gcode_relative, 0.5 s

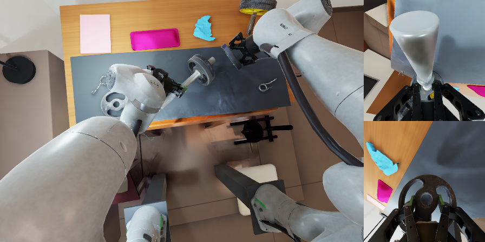R 719 -200 91, 12 33 -94, -74 -60 -31, 63. L 601 57 73, 7 -66 -75, 77 51 -37, 28. Camera 396 136 737, 7 -8 -99, -14 -99 7

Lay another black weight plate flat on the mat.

T1 G91 G1 X-52.5 Y-28.3 Z-22.2 A-19.1 B-7.5 C-4.6 S22.9
T2 G91 G1 X0.0 Y0.0 Z0.0 A0.0 B0.0 C0.0 S0.5
